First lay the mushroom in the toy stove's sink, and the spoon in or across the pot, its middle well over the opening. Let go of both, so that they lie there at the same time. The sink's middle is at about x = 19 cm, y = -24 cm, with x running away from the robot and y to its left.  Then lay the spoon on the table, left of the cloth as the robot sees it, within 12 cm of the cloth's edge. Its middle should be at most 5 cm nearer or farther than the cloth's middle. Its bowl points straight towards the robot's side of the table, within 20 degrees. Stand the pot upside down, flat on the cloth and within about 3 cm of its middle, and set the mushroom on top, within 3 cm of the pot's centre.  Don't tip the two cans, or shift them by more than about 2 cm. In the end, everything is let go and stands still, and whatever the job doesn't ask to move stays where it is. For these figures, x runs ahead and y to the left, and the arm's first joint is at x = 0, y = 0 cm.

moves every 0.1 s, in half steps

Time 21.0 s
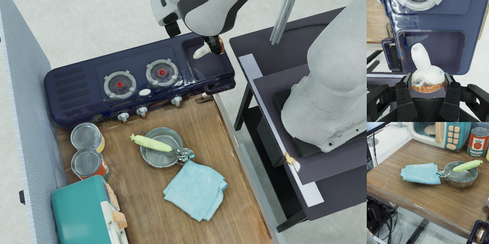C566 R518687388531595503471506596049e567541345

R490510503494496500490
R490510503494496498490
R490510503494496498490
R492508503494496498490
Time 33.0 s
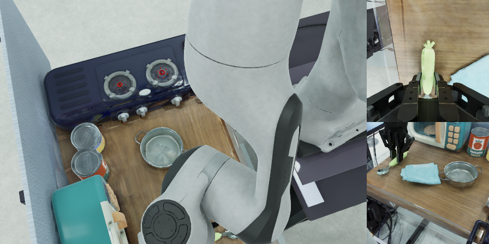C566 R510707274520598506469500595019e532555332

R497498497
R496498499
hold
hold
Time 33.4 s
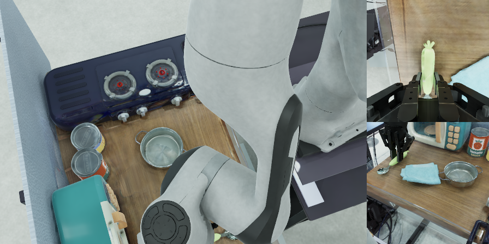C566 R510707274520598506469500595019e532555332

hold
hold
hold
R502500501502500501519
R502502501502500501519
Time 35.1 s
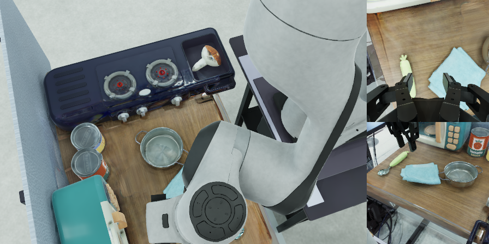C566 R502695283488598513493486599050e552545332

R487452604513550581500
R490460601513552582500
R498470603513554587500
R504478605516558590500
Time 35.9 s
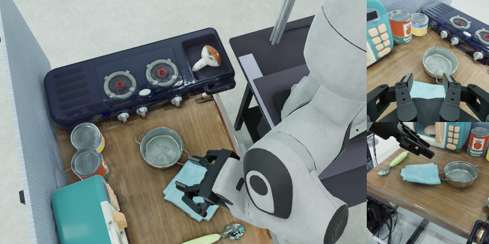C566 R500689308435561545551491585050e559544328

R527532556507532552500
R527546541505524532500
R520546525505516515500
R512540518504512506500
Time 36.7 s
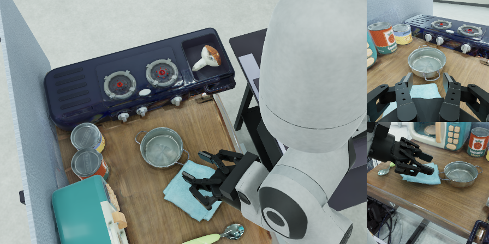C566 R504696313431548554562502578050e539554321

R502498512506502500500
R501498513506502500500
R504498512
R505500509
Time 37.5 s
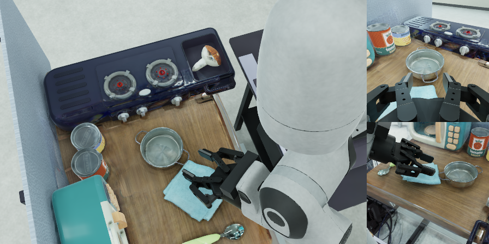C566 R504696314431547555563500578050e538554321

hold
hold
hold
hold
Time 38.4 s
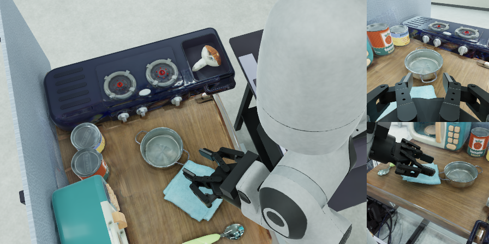C566 R504696314432547556563500577050e537555321

R491538512
R486546514500494500500
R483550515497494501500
R480544512495496502500
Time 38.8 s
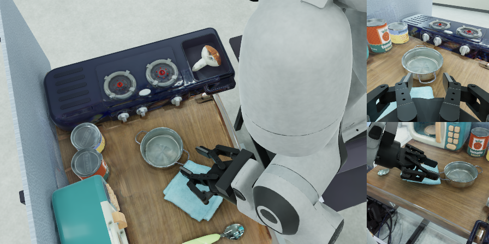C566 R502700317431546556562497579050e533557320

R480536512495498502500
R483526506494498504500
R486520503494498504500
R491516501494498504500
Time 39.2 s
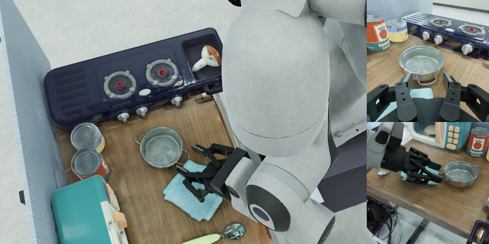C566 R500702319431546556561497579050e530560320

R494514500494498504500
R494514498494498504500
R496514499492498503500
R496514499492498503500
R496512499492498503500
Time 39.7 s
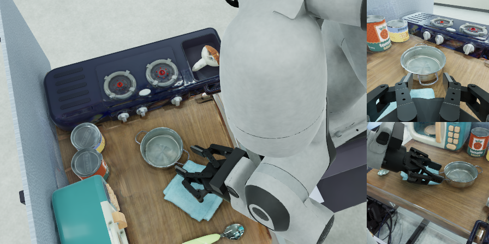C566 R500703318430546555561498579050e530560320

R497512501
R501508503
R501504503
hold
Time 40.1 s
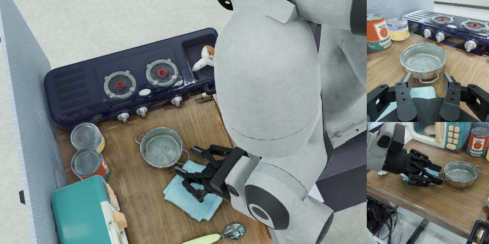C566 R500705318430547553561500579050e528561320

hold
hold
hold
R499498502500500500460
R500500500500500500460
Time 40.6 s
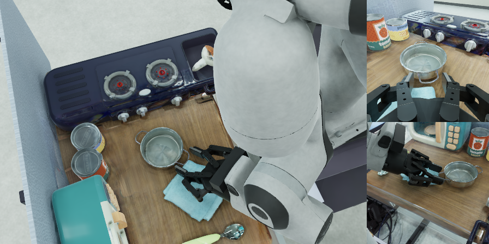C566 R500705319430547554561501579042e528561320

R500500500501500498460
R501500498503500499463
R501500498501500498468
R501500498501500498468
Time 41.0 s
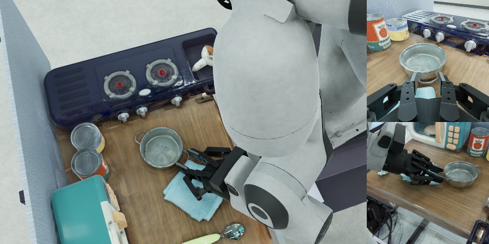C566 R500705319430547554561501579032e528561320

R501500498501500498468
hold
R503492499
R503484499
R504466500503500497490
R506446500506498496490
R507428498517494485490
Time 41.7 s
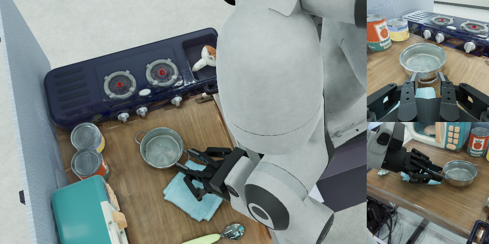C566 R500703318431547554561498579032e530559321

R509416495527490476490
R506416490543482461490
R504422484555476448490
R505432483565472440490
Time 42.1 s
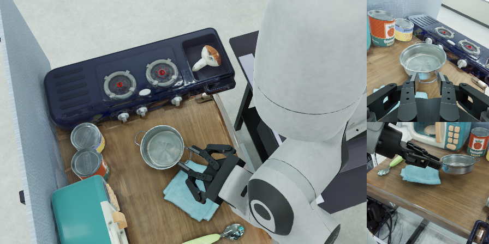C566 R501693316436548559550468580032e540552324

R504442478570472433490
R502450473573472430490
R501454470574472428490
R502456468575472429490
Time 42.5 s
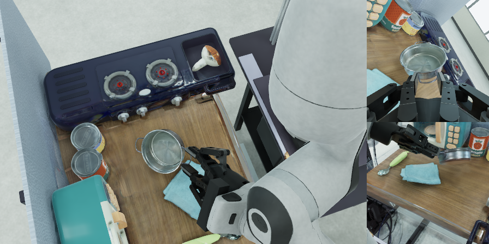C566 R501686313442546567520428566032e544550324

R506458468576474427490
R512468464573474424490
R515478461571476418490e464530466
R517490457566478414490e459534467
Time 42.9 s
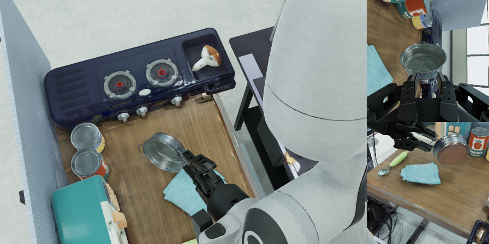C566 R501681309448540575480408535032e541552322

R517498457563480411490
R517504457558482407490
R516510459557484404490
R516514459555486404490
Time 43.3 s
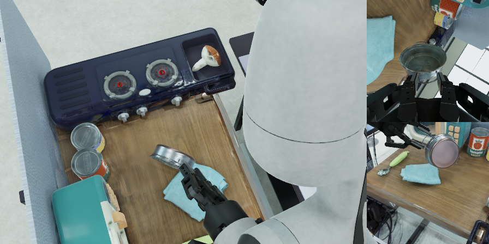C566 R502680304456539581438422504032e535557319

R517514457555488404490
R518516453555488404490
R519516452556488402490
R520516454550490410490e452578442
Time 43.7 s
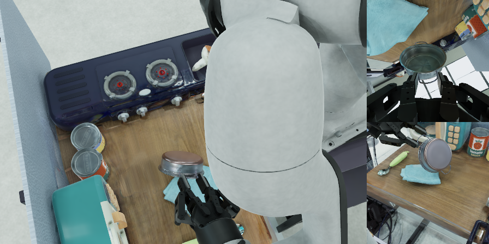C566 R503681300466534588410461480032e526565315

R519516458545492419490e462574444
R518510466536494437490
R516504470527496453490
R513500477518498471490
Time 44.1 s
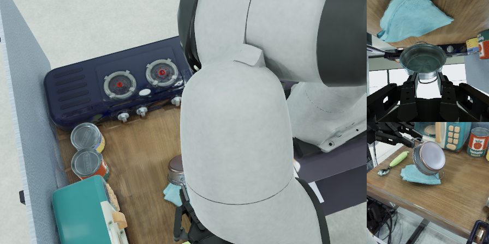C566 R504684296472529592404494472032e521573310

R511496483513500484490
R510494487507502492490
R509492488506502496490
R511492489505502498490
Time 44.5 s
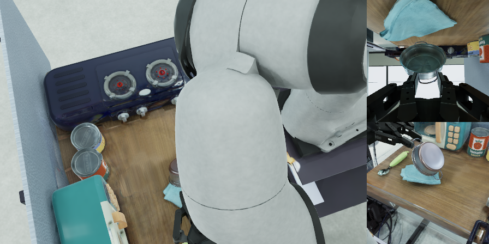C566 R504684296473528592404498472032e521575309

R511490489
R509494488
R506496491
R502498494
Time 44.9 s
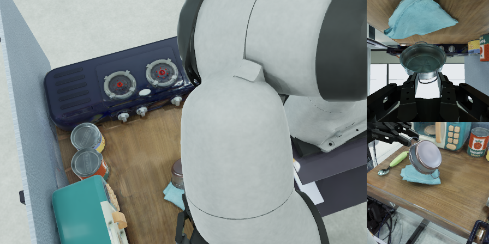C566 R505683294473526593404500472032e522575308

R500500500
hold
R499502504
hold
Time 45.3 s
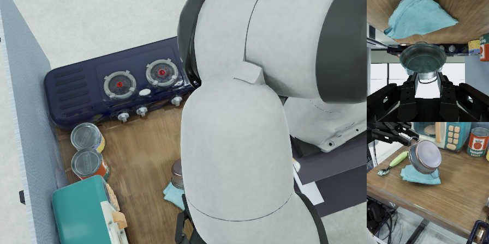C566 R505683294473526593404500473032e522575307

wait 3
R500504500
R501508498
R502518494
R504528491
R503538486498500499490
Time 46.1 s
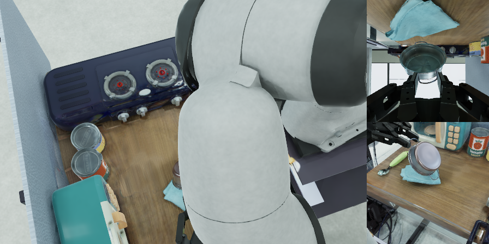C566 R506685294474526593404501473032e521576307

R503542482496498500490
R503544475491498501490
R503544471487498501490
R500544468484498502490
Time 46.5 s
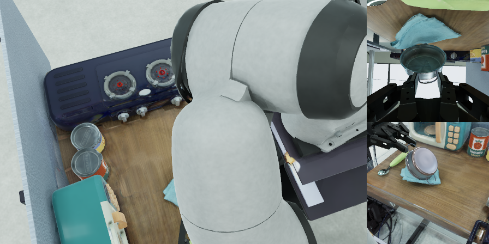C566 R507689292476528593404503474032e519580305

R501546466480498503490
R501552466476498501490
R502556467476498501490
R502556468476498501490
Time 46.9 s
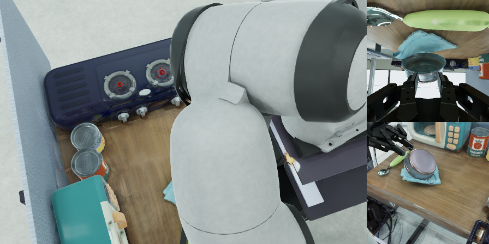C566 R508693289477534591404504474032e519580305

R501558470474498500490
R500558474474498500490
R498558478476498501490
R498552482476498501490
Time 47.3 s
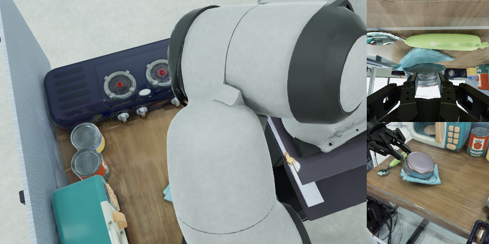C566 R508699286477542588404503474032e518582305

R500550485478498502490
R501542487480498503490
R499536491483498504490
R500528494486496503490
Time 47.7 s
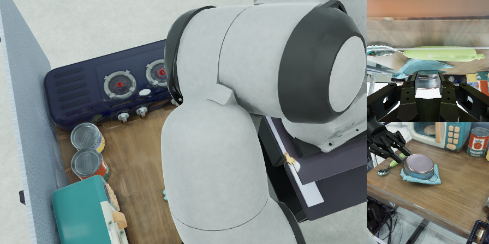C566 R508702285478546586403503474032e517582306

R500524494488496504490
R502522494488496504490
R502520494488496504490
R502520494488496504490
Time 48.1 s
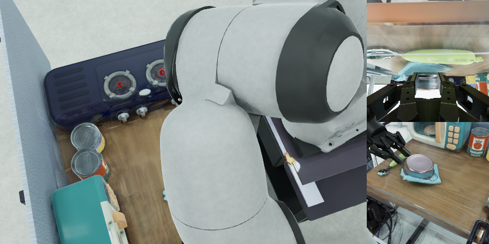C566 R508704284477547585404502473032e517583306

R501516498490498503490
R502510501495500502490
R499506502
hold
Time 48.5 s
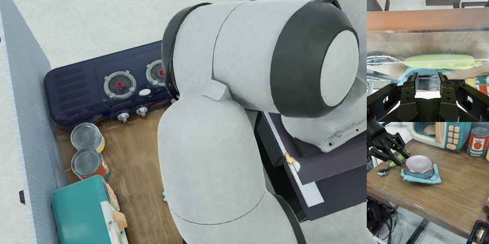C566 R508705284476550583404500473032e516583307

Re506494496
Re506494496
hold
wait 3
R500496500
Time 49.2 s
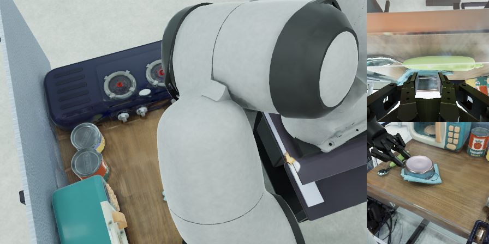C566 R508706284476550583404500473032e516583307

R501494498
R501494498
R501492498
R501492498
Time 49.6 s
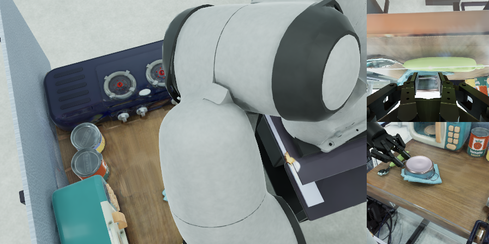C566 R508706284476550583404500472032e516583307

R501492498
R499492497
R498494499
R498494499
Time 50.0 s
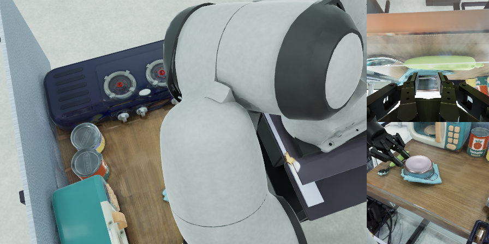C566 R509706284477550583404500473032e517582307

R497496501
hold
hold
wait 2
R500500500501498498515
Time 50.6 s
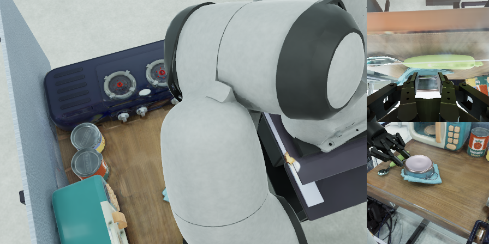C566 R508705284477550583404500473032e517582307

R500502500501498498515
R500502500500498500515
R500502500500500500508
hold
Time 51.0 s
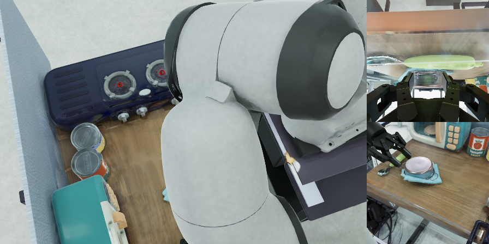C566 R508705284476550583404500473046e517582307

hold
R501496498
R502490494
R502474490
R504458484497502501500
R501430492493510502500
R497406501490516505500
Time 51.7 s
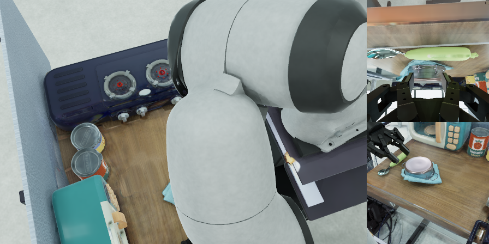C566 R509700282478551583403499475046e519578308

R495398541483528506500
R493400579477538508500
R497426628470546510527
R504454659466550515527e612358635
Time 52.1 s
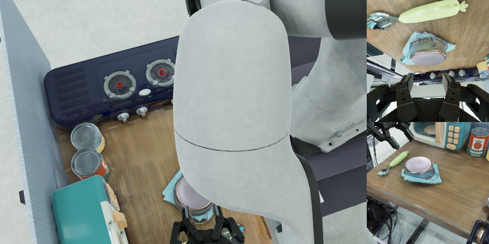C566 R507687289494560579400495496053e525564321

R514476682466552517524e652360616
R525486693467552519515
R530488697469550520507
R530486697470550521500
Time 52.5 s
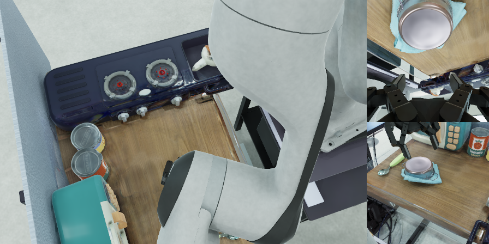C566 R509686313514575565404494528073e545548335

R525484699472548521500
R521484697473548524500
R519486697473548524500
R522490694473550524500
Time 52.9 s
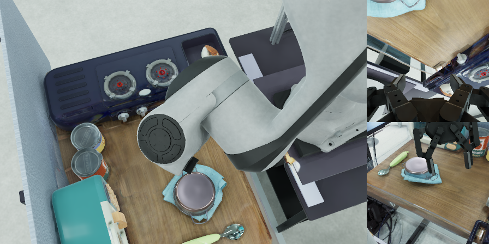C566 R511684341523585547416493554073e571541332

R525496688473552519500
R529500681470552516500
R527512666471546512500
R524524651474540511500
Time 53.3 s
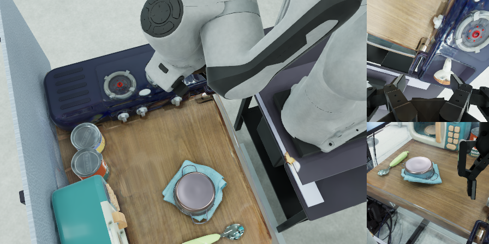C566 R512682368524593527433495575073e579541334

R521540627481528505500
R518556606487518501500
R516570575492508499500
R509580553493504497500
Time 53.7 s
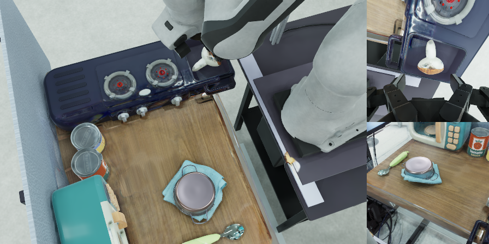C566 R515686385523595520441497581073e572540340

R507582531493502495500
R509580516495504496500
R508576507495504496500
R509570504496504499500
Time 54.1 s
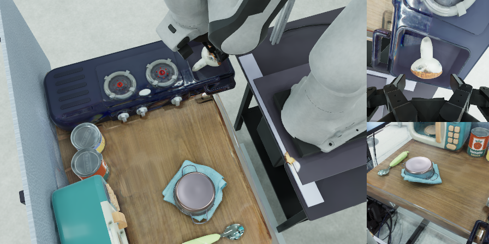C566 R517694389524595520440498580073e564541350

R507562503496506499500
R506556500496506499500
R504548500496506499500
R503540499
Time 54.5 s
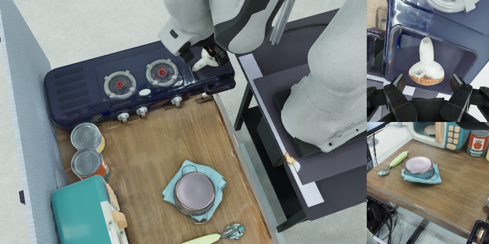C566 R518699390525595520441499580073e559543356

R501532496
R501526496
R501524496
R501522496
